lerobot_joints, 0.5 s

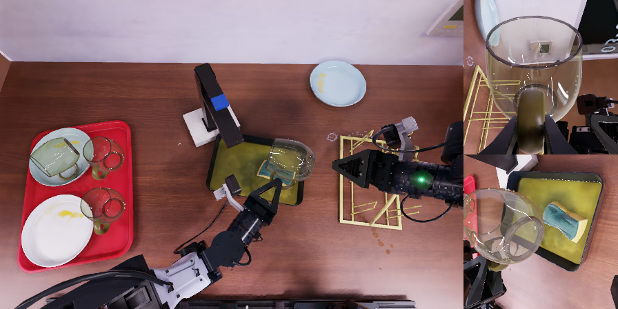R joints -23 86 75 -72 -46 -16, 308 -242 222, 35 63 -69, 8 -76 -65, 95. L joints -59 107 31 77 -21 -86, 285 -97 172, 79 -61 2, -5 -3 100, 17. Camera 149 -1 707, 36 1 -93, 2 -100 0
{"right_j1.pos": -23.4, "right_j2.pos": 86.2, "right_j3.pos": 75.2, "right_j4.pos": -72.2, "right_j5.pos": -46.0, "right_j6.pos": -16.5, "right_grip.pos": 100, "left_j1.pos": -59.1, "left_j2.pos": 106.7, "left_j3.pos": 30.8, "left_j4.pos": 77.2, "left_j5.pos": -20.5, "left_j6.pos": -85.9, "left_grip.pos": 18}

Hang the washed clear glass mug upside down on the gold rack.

{"right_j1.pos": -18.4, "right_j2.pos": 74.5, "right_j3.pos": 57.4, "right_j4.pos": -54.4, "right_j5.pos": -48.8, "right_j6.pos": 17.3, "right_grip.pos": 100, "left_j1.pos": -63.8, "left_j2.pos": 110.9, "left_j3.pos": 36.7, "left_j4.pos": 75.1, "left_j5.pos": -34.1, "left_j6.pos": -106.3, "left_grip.pos": 0}
